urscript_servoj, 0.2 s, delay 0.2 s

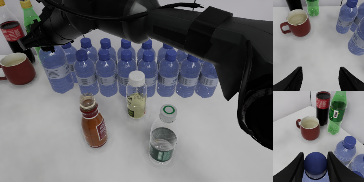R joints 52 132 -122 0 27 -2, 419 192 233, 54 67 -51, 77 -63 0, 29. L joints -2 65 -44 1 29 -1, 317 306 211, 69 0 -73, 0 -100 0, 52. Camera 34 -16 440, 72 0 -70, 1 -100 1
servoj([0.9030, 2.3064, -2.1354, -0.0026, 0.4677, -0.0307]) # right
rq_move(180) # right
servoj([-0.0367, 1.1267, -0.7687, 0.0182, 0.5133, -0.0257]) # left
rq_move(122) # left

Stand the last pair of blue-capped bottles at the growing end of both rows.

servoj([0.8947, 2.5043, -2.4523, -0.0055, 0.5175, -0.0278]) # right
rq_move(229) # right
servoj([-0.0255, 1.1088, -0.7671, 0.0281, 0.5467, -0.0416]) # left
rq_move(120) # left
